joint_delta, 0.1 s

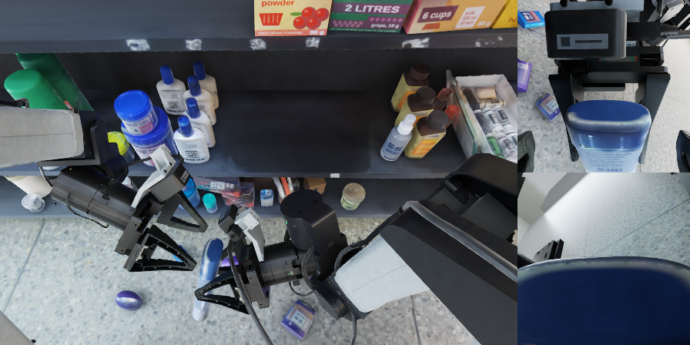R joints 37 109 23 54 -58 12, 174 78 56, -15 95 -27, 79 -5 -61, 58. L joints 3 109 60 -81 58 96, 216 99 107, -30 -86 -41, -82 2 57, 89. Camera 54 4 554, 53 0 -85, 0 -100 0

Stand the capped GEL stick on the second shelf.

R477436512420556489459 L549490445560435451501
